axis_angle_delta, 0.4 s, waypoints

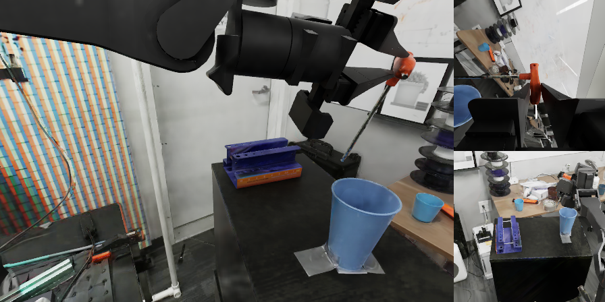R 527 -150 315, 96 -27 -12, 3 -32 95, 15. Camera 227 -304 337, 43 80 -43, 88 -48 -1

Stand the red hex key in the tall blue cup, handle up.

position: -2.0 -2.3 1.1; rotation: -0.99 -0.15 -0.06 16.9; gripper: 0.0
